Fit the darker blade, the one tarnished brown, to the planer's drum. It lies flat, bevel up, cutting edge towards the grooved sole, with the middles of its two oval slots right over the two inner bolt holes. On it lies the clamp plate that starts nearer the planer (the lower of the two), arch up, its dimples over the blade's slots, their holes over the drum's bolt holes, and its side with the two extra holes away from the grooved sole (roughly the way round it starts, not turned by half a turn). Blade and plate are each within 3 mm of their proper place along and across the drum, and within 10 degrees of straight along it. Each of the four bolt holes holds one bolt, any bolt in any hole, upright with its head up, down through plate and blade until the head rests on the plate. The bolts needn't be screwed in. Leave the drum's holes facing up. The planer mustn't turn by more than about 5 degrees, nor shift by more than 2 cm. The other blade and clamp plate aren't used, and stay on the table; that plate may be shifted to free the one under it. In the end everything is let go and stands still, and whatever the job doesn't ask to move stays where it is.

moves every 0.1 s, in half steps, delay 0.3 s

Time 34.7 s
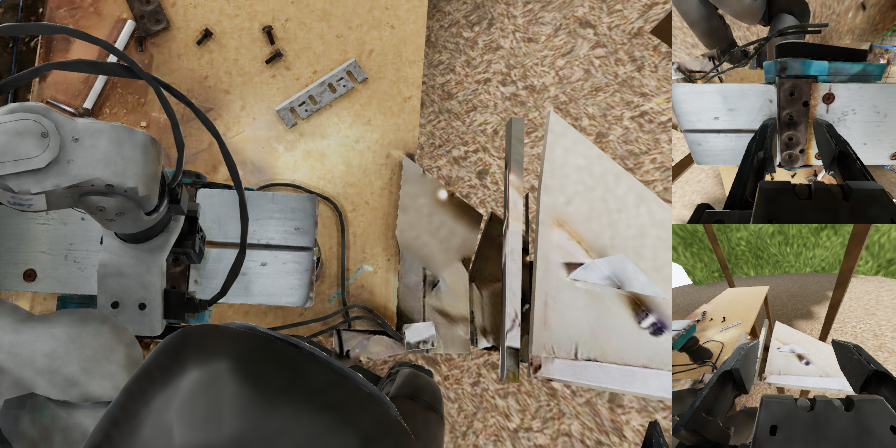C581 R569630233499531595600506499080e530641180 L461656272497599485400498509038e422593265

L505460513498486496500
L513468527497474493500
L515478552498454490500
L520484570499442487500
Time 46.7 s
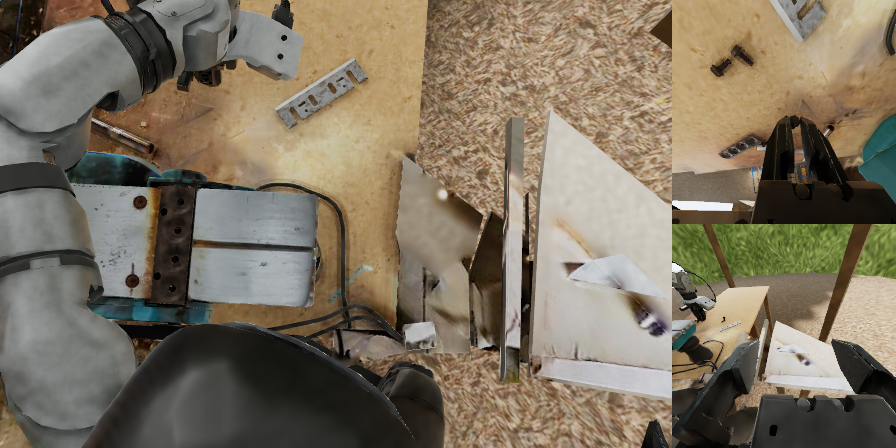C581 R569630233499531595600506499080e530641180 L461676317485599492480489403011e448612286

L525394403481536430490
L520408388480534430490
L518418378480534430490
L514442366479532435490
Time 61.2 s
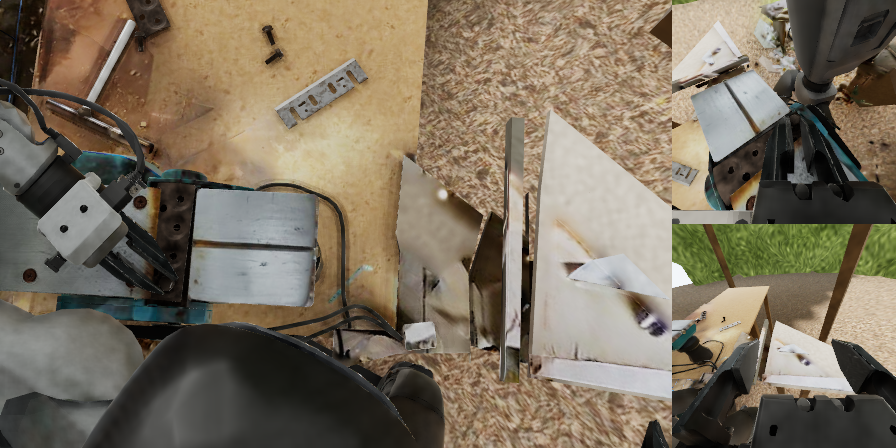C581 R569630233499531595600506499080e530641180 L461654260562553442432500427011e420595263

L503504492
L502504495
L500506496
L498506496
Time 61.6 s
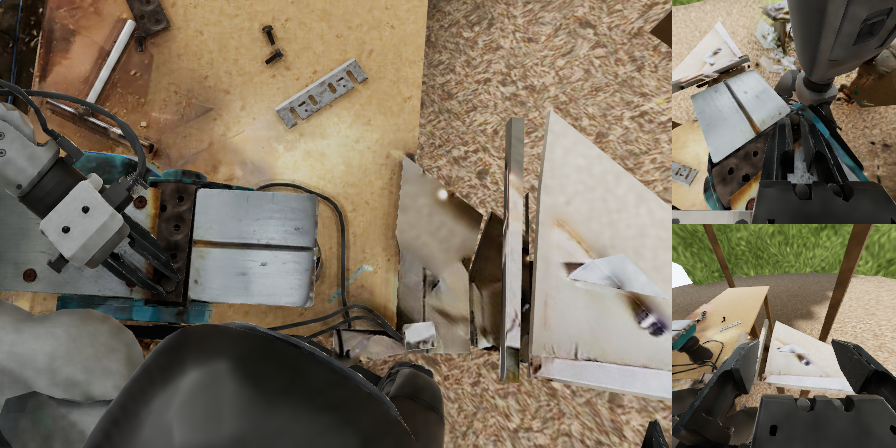C581 R569630233499531595600506499080e530641180 L461655260562553442432501427011e420596264

L498508494
L498510494
L498512496
L500500500500500500490
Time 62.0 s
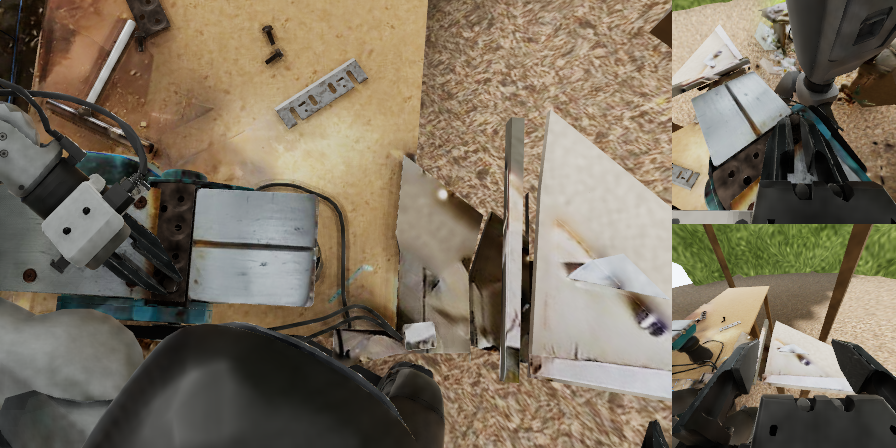C581 R569630233499531595600506499080e530641180 L461655260563552442431502428011e421596264

hold
L500498500
hold
hold
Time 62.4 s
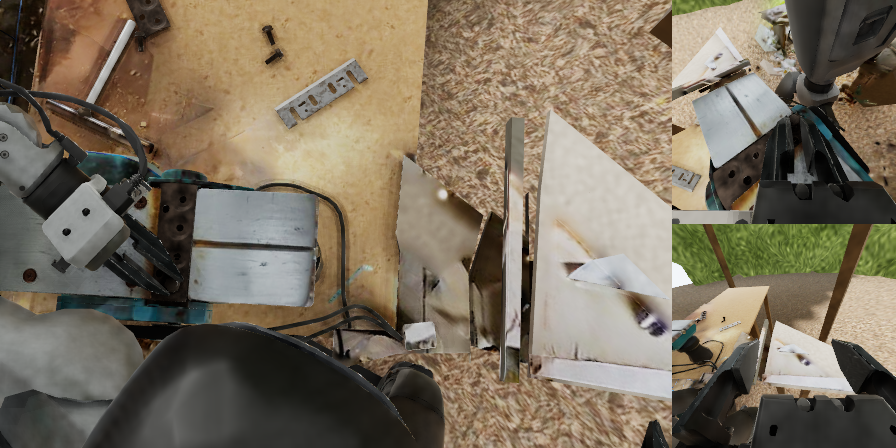C581 R569630233499531595600506499080e530641180 L462655260563552442431504428011e421596264

hold
hold
L500496500
L500494500
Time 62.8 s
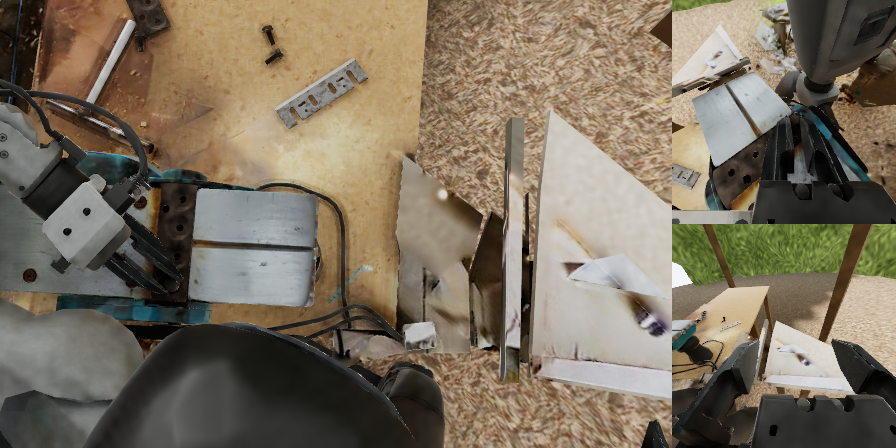C581 R569630233499531595600506499080e530641180 L462655260563552443431503427011e420596264

L500492500
L502490499
L504486498
L504488500
L502492499
L499494498501502497490
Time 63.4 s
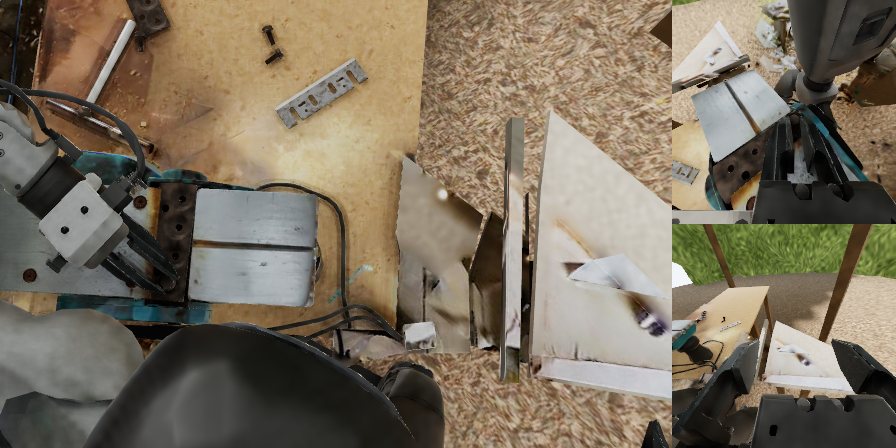C581 R569630233499531595600506499080e530641180 L461654260562554443432501427011e420595263

L499496498
L497496497
L496496495499504498490
L496496495
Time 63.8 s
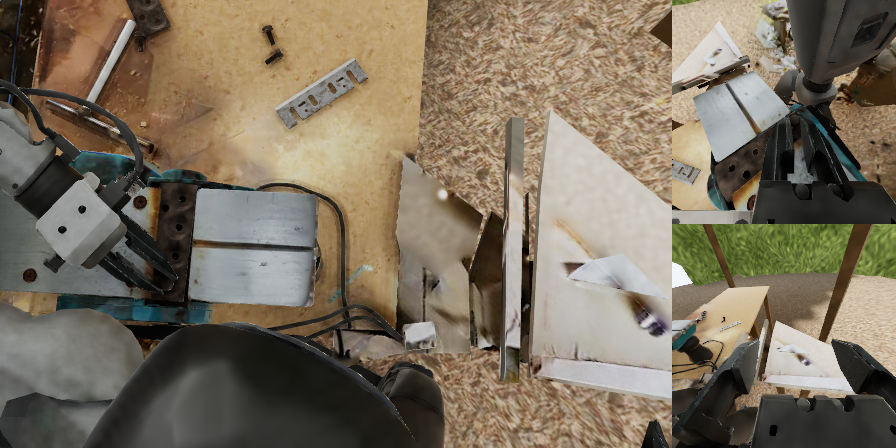C581 R569630233499531595600506499080e530641180 L460654260562554443432501427011e420595263

L498498496
L502500499
L501502497
L503502497
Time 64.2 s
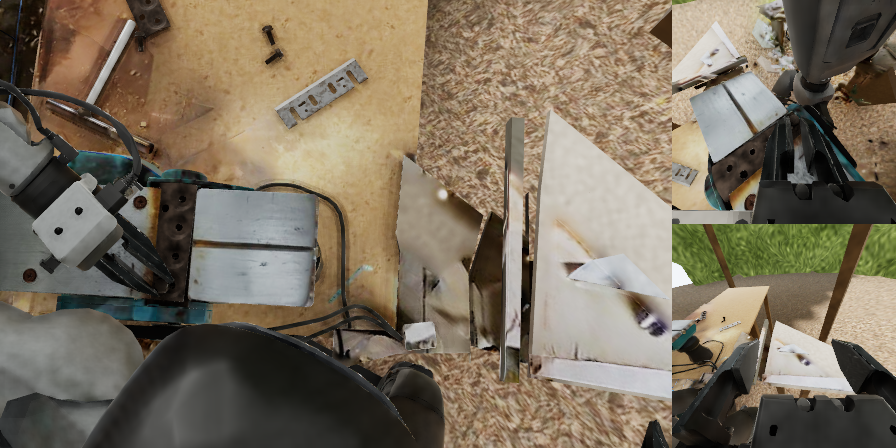C581 R569630233499531595600506499080e530641180 L460653260561554442431500428011e420594263

L503502497
L502502495
L500504496
L500506494
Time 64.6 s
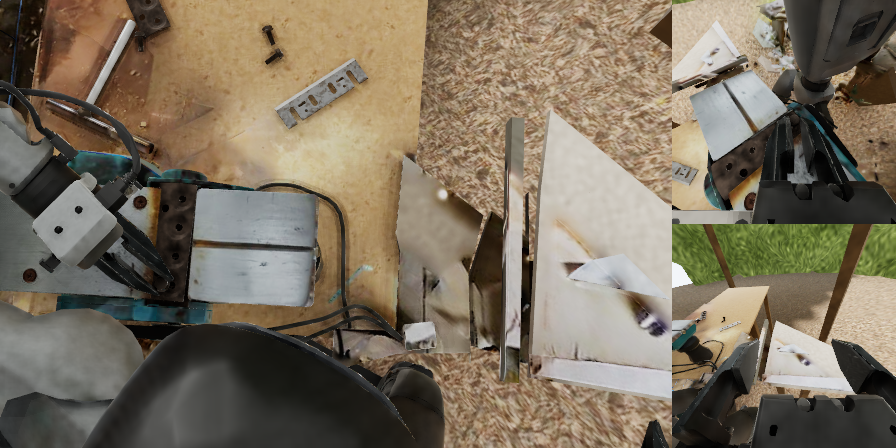C581 R569630233499531595600506499080e530641180 L460654260561554442431501428011e420595263

L500506494
L500508494
L500500500500500500490
hold
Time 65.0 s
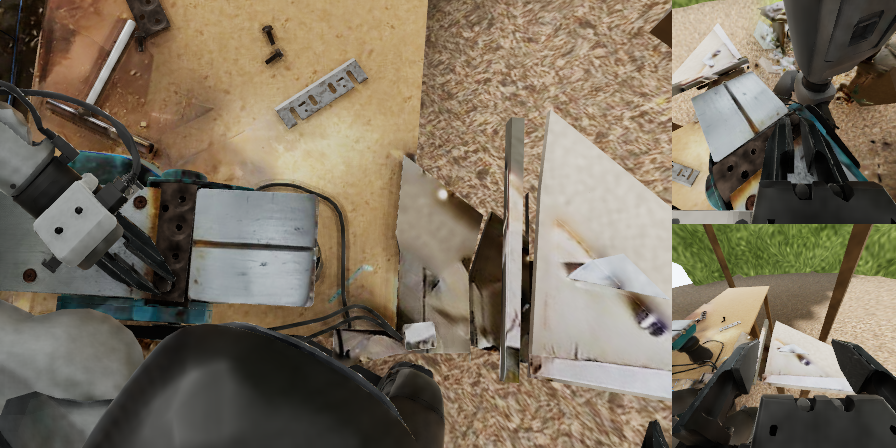C581 R569630233499531595600506499080e530641180 L460654260562553442431502428011e420595263

hold
hold
L500498500
hold
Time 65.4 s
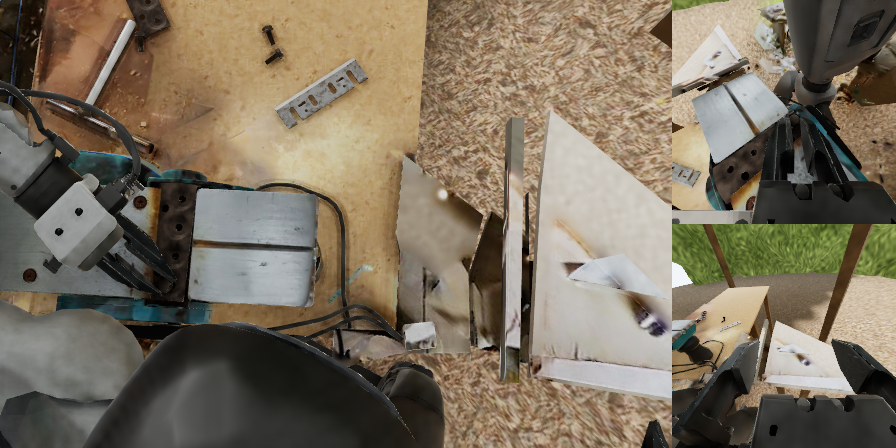C581 R569630233499531595600506499080e530641180 L460654260562553442431503428011e420595263

L502498499
L506498500
L504500500
L504502498
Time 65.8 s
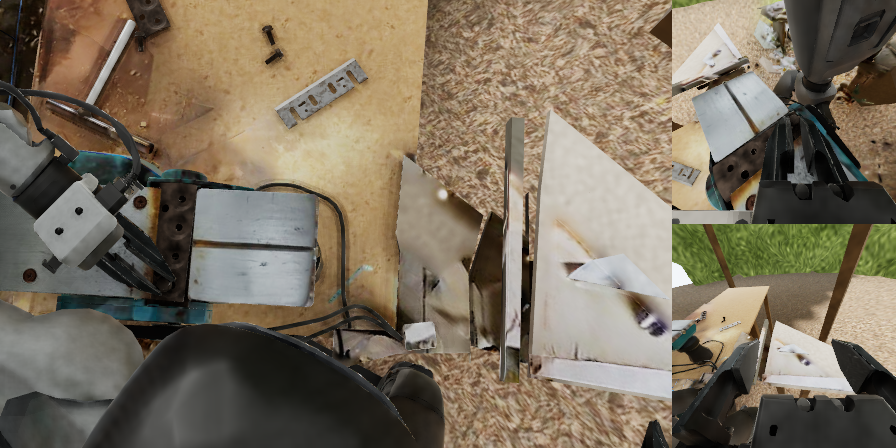C581 R569630233499531595600506499080e530641180 L460654260562553442431502428011e420595263

L504504498
L504506498
L503506497
L501502493
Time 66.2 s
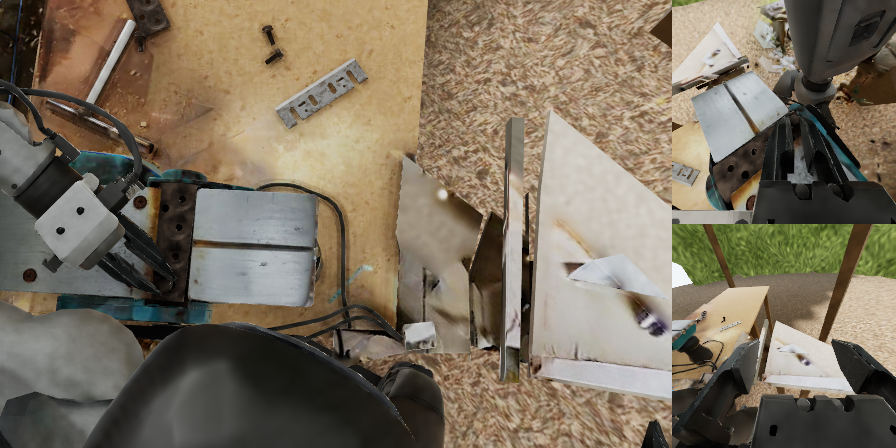C581 R569630233499531595600506499080e530641180 L460654260562553442431502428011e420595263

L501500491
L501498491
L499498492
L500500494
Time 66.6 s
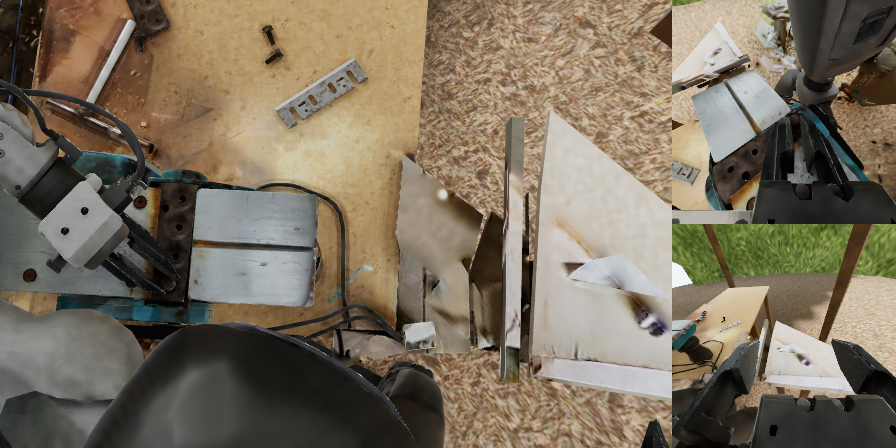C581 R569630233499531595600506499080e530641180 L461655260562554443432502427011e420595263

L500500494
L500500494
L500498494
L500500494
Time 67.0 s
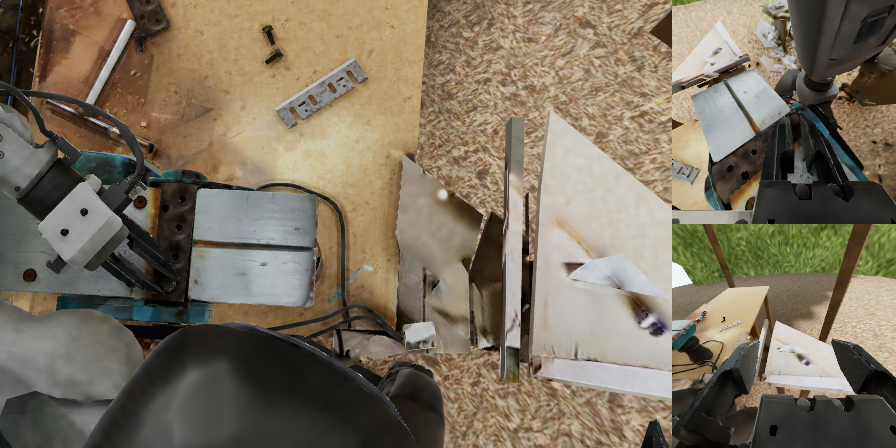C581 R569630233499531595600506499080e530641180 L461655260562554443432502427011e420595263

L500500496
hold
hold
hold
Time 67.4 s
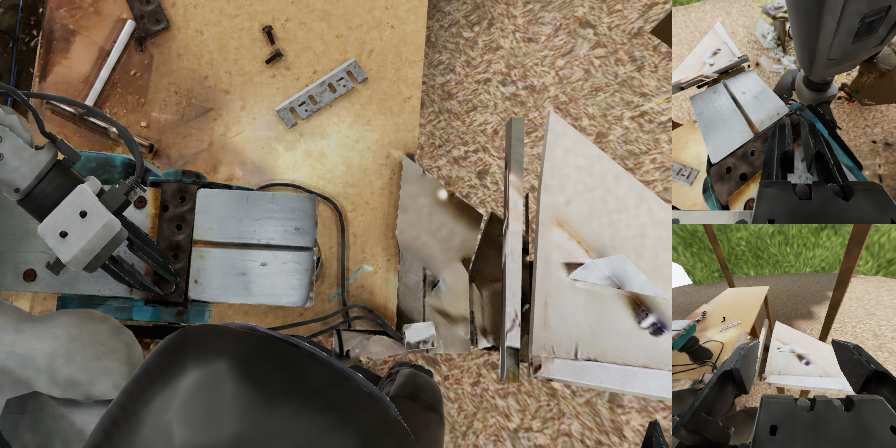C581 R569630233499531595600506499080e530641180 L461655259562554443431502427011e420595263

L502498499
L501498497
L503498497
hold
L500500500
L501502502
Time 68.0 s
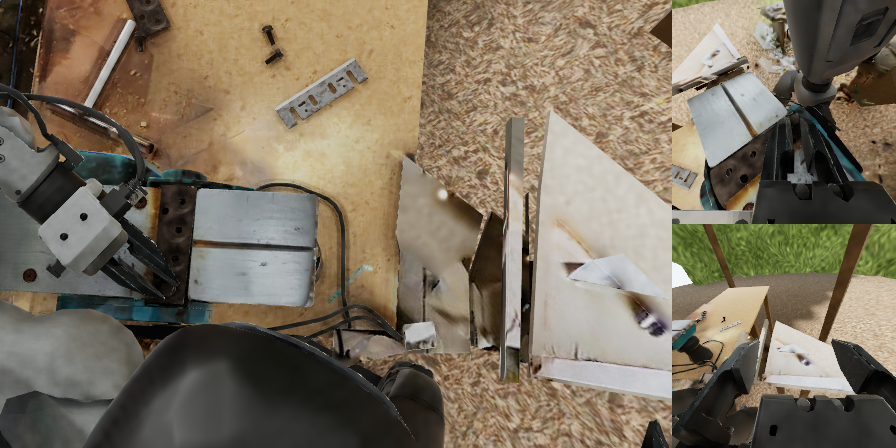C581 R569630233499531595600506499080e530641180 L461655259562553442431502428011e420595263

hold
L501504502
hold
hold
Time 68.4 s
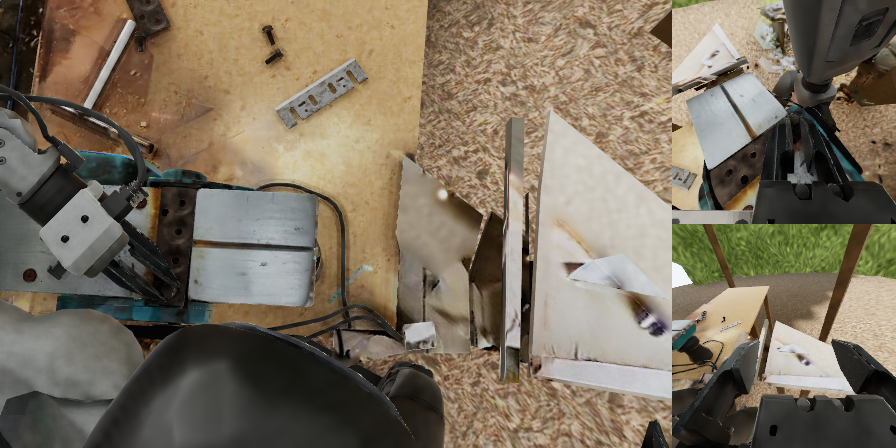C581 R569630233499531595600506499080e530641180 L461655258562553442431502428011e420595263

hold
hold
hold
L498502501
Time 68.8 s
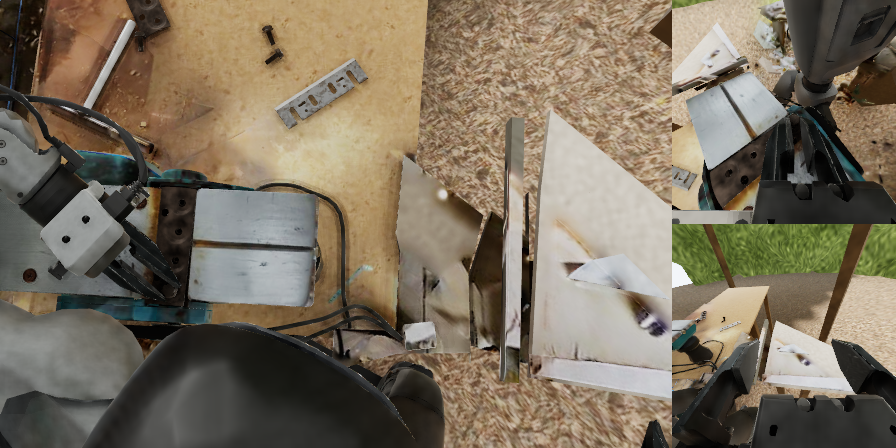C581 R569630233499531595600506499080e530641180 L461655259562553442431502428011e420595263

L499502503
L499502503
L499500503
hold
L501500502
L501502502
L501504502
